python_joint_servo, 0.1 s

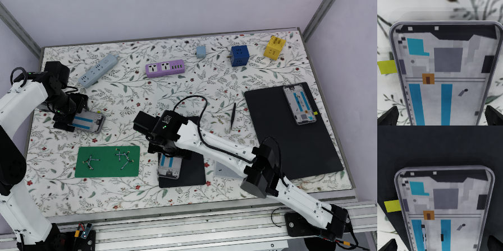R joints 59 156 151 -83 -1 73, 266 47 26, 2 4 -100, -24 -97 -4, 94. L joints -3 126 97 -62 0 -76, 414 377 23, -2 0 -100, 95 -30 -1, 92. Camera 62 1 790, 36 -2 -93, -8 -100 0
right.servo_j([1.033, 2.715, 2.640, -1.451, -0.014, 1.273])
right.gripper.move(0.094)
left.servo_j([-0.054, 2.199, 1.696, -1.085, 0.002, -1.322])
left.gripper.move(0.092)

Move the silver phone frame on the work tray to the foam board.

right.servo_j([1.032, 2.762, 2.700, -1.482, -0.012, 1.263])
left.gripper.move(0.094)
